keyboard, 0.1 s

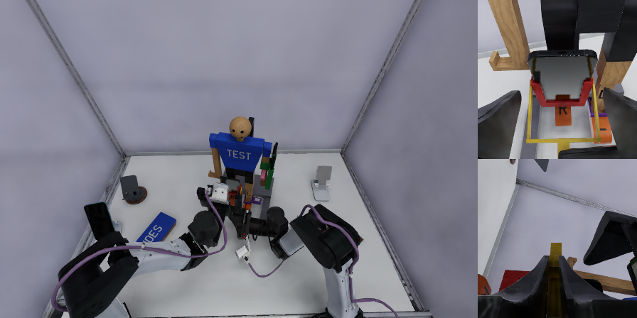R -46 706 415, -99 3 16, -8 -95 -31, 12. L -45 630 454, 22 -8 97, 98 2 -22, 84. Camera 836, 0 72 69, 100 0 0

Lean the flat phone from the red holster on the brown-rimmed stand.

R> e1 x12 L> r1 w3 x1
